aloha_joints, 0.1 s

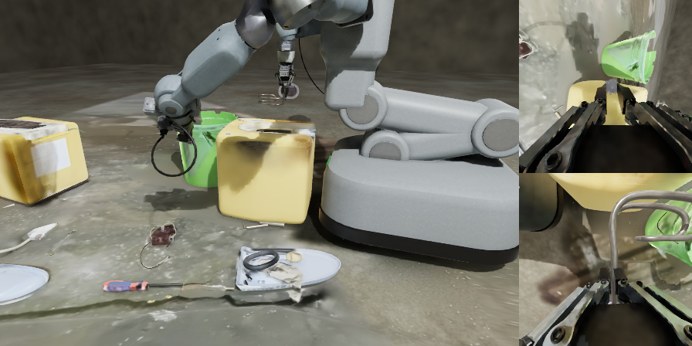R joints -144 -10 102 129 1 -37 -79, 289 -285 385, 0 0 -100, 98 21 0, 6. L joints -15 -13 81 -85 -130 42 20, 471 284 328, 30 -73 -62, 14 -61 78, 17. Camera -60 1206 633, 28 -88 -38, -95 -30 0
[-0.264, -0.233, 1.418, -1.482, -2.269, 0.738, 0.341, 0.17, -2.520, -0.175, 1.783, 2.257, 0.018, -0.642, -1.377, 0.06]

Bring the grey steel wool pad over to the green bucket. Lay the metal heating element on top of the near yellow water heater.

[-0.253, -0.255, 1.401, -1.461, -2.327, 0.715, 0.422, 0.00, -2.510, -0.417, 1.791, 2.243, 0.088, -0.723, -1.343, 0.00]
